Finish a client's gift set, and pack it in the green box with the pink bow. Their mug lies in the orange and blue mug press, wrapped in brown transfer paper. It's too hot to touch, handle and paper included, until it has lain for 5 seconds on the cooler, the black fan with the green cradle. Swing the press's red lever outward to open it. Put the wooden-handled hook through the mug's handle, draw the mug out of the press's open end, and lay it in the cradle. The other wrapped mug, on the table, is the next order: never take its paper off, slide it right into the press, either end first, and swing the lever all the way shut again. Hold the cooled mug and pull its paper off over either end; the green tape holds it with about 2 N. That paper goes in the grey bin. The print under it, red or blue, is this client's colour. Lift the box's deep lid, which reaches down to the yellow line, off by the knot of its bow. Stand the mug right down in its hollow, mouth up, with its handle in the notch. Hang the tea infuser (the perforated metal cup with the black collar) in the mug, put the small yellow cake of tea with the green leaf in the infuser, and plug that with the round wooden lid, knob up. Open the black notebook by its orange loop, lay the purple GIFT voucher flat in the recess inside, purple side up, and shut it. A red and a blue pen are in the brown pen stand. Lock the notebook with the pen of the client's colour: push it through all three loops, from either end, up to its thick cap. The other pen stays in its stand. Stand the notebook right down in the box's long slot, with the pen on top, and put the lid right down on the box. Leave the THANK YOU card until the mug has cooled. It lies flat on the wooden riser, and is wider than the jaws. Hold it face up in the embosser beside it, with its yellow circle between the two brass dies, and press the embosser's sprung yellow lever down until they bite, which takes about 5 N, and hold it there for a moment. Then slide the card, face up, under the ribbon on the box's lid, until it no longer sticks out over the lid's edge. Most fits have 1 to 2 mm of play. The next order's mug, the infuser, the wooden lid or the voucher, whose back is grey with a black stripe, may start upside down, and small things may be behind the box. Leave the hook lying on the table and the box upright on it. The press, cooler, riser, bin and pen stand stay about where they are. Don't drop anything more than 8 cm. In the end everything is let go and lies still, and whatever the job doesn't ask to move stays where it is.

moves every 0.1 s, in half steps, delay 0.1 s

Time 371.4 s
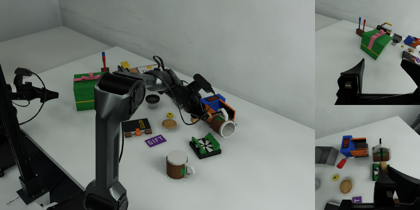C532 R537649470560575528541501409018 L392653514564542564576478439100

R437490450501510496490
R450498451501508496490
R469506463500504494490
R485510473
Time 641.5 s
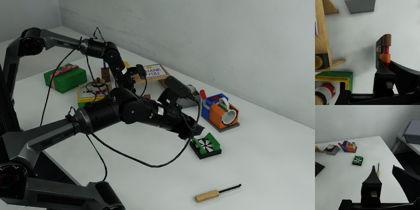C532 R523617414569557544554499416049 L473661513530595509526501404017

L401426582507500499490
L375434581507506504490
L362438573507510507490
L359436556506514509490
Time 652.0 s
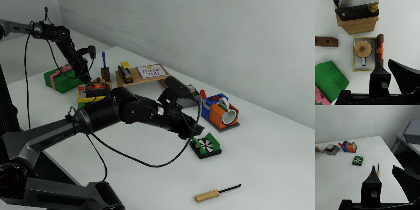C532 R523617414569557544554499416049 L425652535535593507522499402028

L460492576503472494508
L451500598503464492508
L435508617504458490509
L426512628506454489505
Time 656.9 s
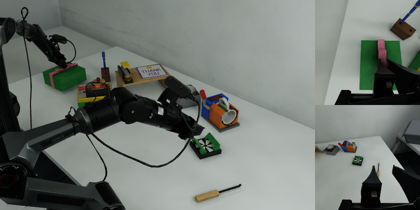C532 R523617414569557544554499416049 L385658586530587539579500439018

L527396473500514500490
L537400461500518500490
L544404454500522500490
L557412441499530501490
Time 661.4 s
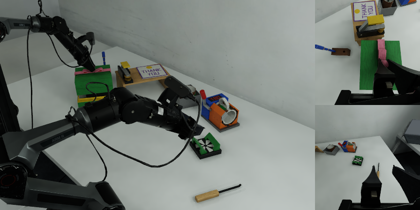C532 R523617414569557544554499416049 L429643546550586512521502402018

L497524500
L497520500
L497518497
L497518497
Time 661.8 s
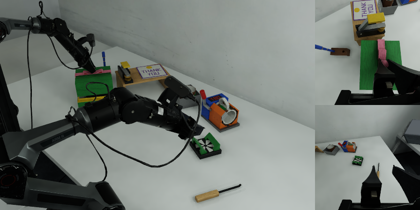C532 R523617414569557544554499416049 L430644546550586512521502402018

L496518499
L499516499
L499510499
L500504500
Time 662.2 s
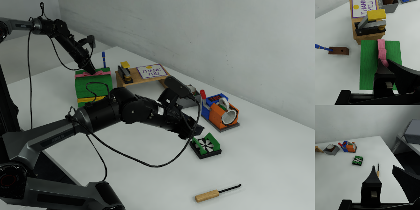C532 R523617414569557544554499416049 L429646545549587511522501402018

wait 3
L500502500
L499504499
L499506499
L499508499
L500508500
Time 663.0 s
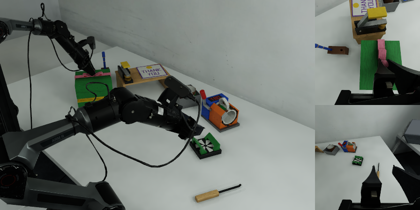C532 R523617414569557544554499416049 L429647545549587511522500402018

L500508500
L500508500
L500510500
L500514500
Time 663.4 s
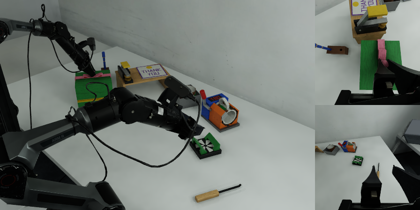C532 R523617414569557544554499416049 L429648545549587511522500402018

L500514500
L500510500
L500506500
hold
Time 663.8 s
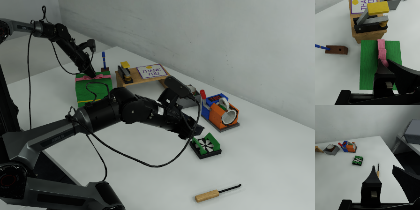C532 R523617414569557544554499416049 L429650545549587511522500402018

hold
R510492516497494494500 L500502500501500499522
R521486530494488489500 L499502499500500500522
R540474561488476479500 L499502499500500500517
R556462588483466469500 L497502497
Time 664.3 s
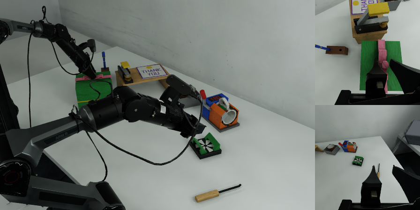C532 R525616417568557545557497418049 L429650546549586512522501402037

R564460620479458459500 L497502497
R566460639478452452500
R556468655479450447495
R548476660481450446495
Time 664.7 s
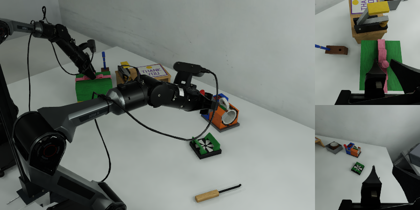C532 R535612436567550555572475435048 L429650545549586512522501402039

R531488666482450447494 L492486497
R519492669484450446500 L483470494
R502502671486452446500 L475454491
R490510670489452446500 L470444493
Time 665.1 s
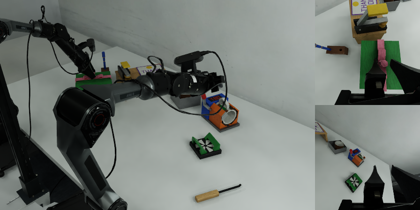C532 R541613464561541568577449461043 L429649545550586512522501402039

R474520665492454446495 L482450498494494497500
R460526662494454448495 L497460503489488494500
R446532654496456448495 L518468510479478490493
R436538649501456452500 L537472512472470486493
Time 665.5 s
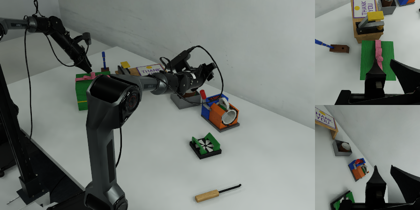C532 R537620491551531581567427486038 L427642545551586510524497403037

R422542641502456451500 L559478518459458481487
R412548633505458451500 L573482521451452478491
R400554623506458452500 L585482521441448477488
R393556613509460452500 L590482518438448477491
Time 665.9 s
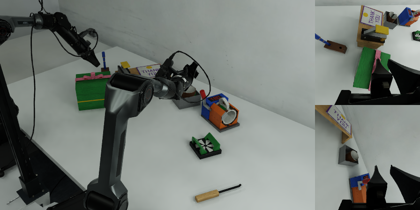C532 R526631514536521591548412501036 L435638549558582506545475414022

R383560600512460455494 L592480514434450478489
R377562592513460456494 L590480512432450479493
R370564579516462459500 L588478509431454481488
R366566572517462461500 L583478508432456482491
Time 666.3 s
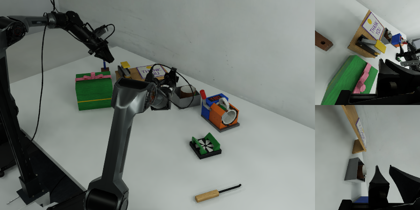C532 R508645531518512598525403507031 L450636553567574498561443445005

R375558558517466466500 L569482502441466485500
R383552550517470469500 L558486499449472488500
R410532540514478478500 L540494498463482491500
R435516536513484485500 L528500497473488495500
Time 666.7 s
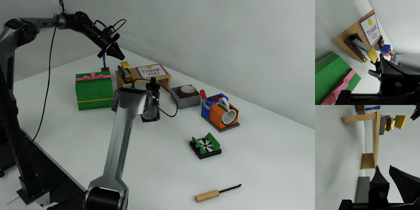C532 R489659541502504600506400504031 L461635554574567491564426480000

R461496532509492492500 L516500496486496497500
R477486531507494496500 L509498494493500499500
R486484528504496499500 L506496494
R488488528 L506496494
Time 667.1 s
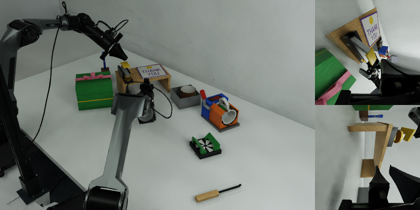C532 R483661546497500600500400500031 L463635555575565489564424488000

R487492518 L506496494
R487494510 L503496494
R487494504
R487494501
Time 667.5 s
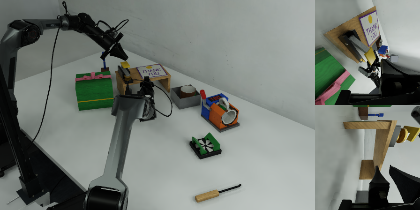C532 R484661549497500600500400500031 L464635554575565488564424488000

R487494501
R487494501
R490494501
R493494501
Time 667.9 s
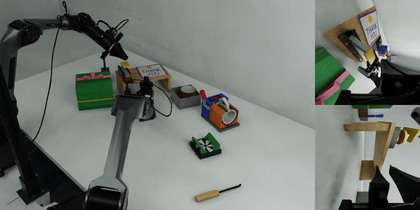C532 R483661549496500600500400500031 L464635554575565488563424488000

R497494500
R500494500
R500494500
R500494500
R500496500
hold
R500496500
R500496500
hold
R501498507
R501498513
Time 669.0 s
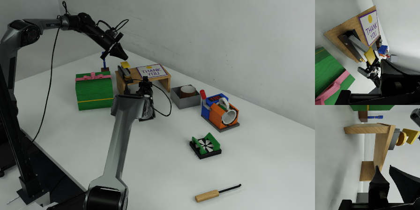C532 R482660549496500600501400500031 L464635554575565488563424488000

R501498518
R500510520
R498520518
R498524518
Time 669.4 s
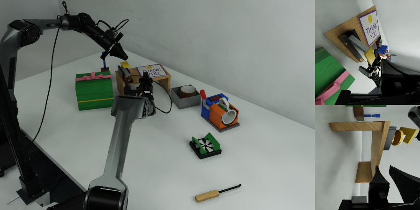C532 R482657552496497600500400497031 L464635554575565488563424488000

R497522520
R494520520
R493520518
R491520520
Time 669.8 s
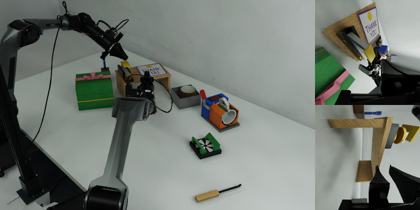C532 R483657555497498600500400498031 L464635554575565488563424488000

R490520518
R488518520
R487518518
R486518517
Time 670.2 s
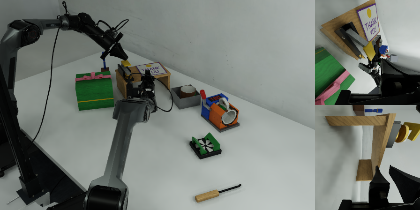C532 R484657558497498600500400498031 L464635554575565488563424488000

R484518518
R483518517
R483518517
R480518517
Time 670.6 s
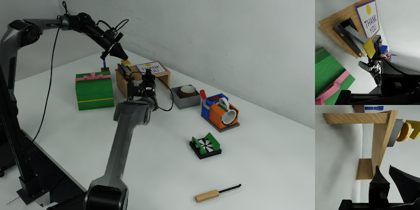C532 R485658560498498600500400498031 L464635554575565488563424488000

R480518517
R479518515
R477518517
R477518517
